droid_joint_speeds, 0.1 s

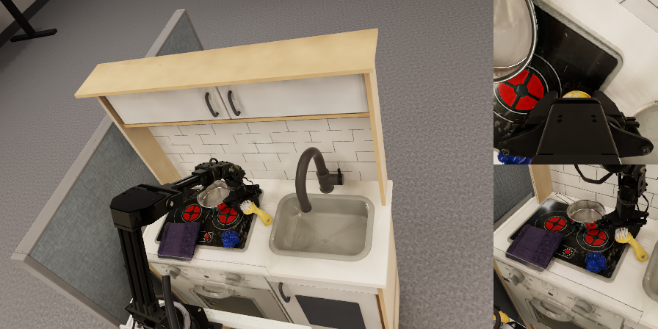R joints -8 28 10 1 53 -44, 364 -51 19, 3 0 -100, 56 -83 2, 42. Camera -181 -508 852, 58 42 -70, 29 -90 -31

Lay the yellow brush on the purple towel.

[0.09, -0.21, -0.13, -0.02, 0.31, 0.09, 0.37]
